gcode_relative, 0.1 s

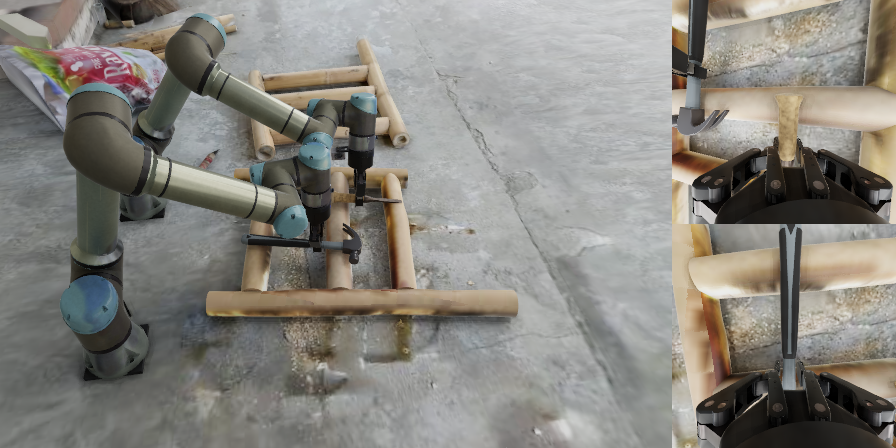R 536 -62 90, 1 0 -100, 24 97 0, 29. L 684 109 84, -6 -26 -96, 12 96 -27, 28. Camera 445 -1007 1119, 10 70 -71, 99 -15 0

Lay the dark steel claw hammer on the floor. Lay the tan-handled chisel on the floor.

T1 G91 G1 X-0.4 Y0.2 Z4.6 A0.0 B0.0 C0.0 S0.0
T2 G91 G1 X-0.2 Y0.1 Z4.0 A0.0 B0.0 C0.0 S0.0
